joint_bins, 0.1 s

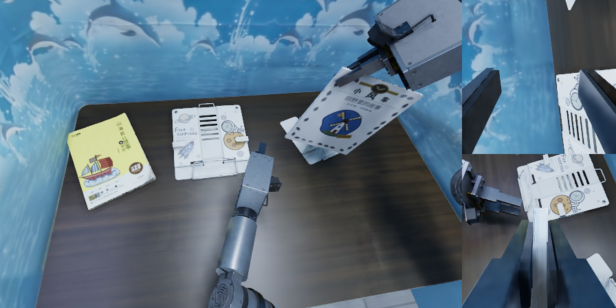R joints 153 -99 -74 -77 29 130 -56, 515 -130 303, 9 65 -76, 97 -22 -7, 5. L joints -68 -112 142 -102 63 33 58, 476 -4 117, 88 -39 -27, -24 12 -96, 44. Camera 228 129 581, 48 -13 -87, -14 -99 7

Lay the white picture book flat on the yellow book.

127 130 130 139 136 115 148 0 143 125 120 121 159 101 89 140
